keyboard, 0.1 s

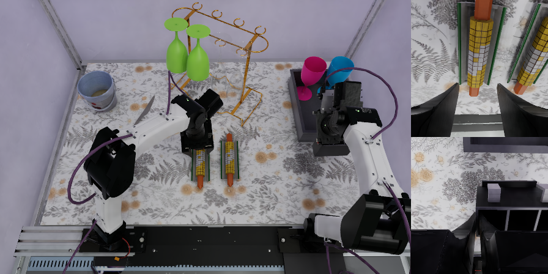R 351 786 447, 3 89 46, 100 -4 1, 3. L -29 858 442, 5 98 18, 99 -7 8, 50. Camera 945, -1 86 50, 100 1 0

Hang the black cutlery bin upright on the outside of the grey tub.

R> d1 f4 w3 x3 L> f5 s1 e1 j1 x1
